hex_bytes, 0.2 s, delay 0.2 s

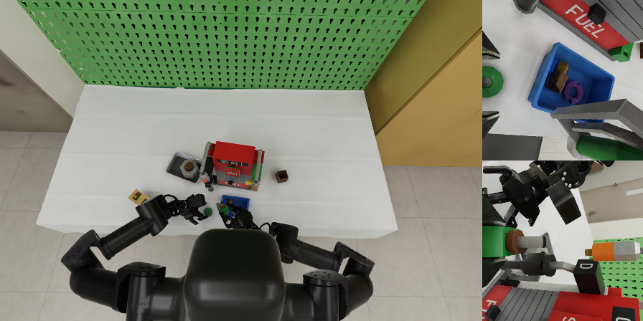R -54 1046 246, -70 34 63, 69 7 73, 28. L -153 1182 274, 59 80 13, 22 -1 -97, 55. Camera 1249, 2 91 42, 100 -2 0

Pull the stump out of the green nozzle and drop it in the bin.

800800800800800800FFF86B82176182777E7D1950
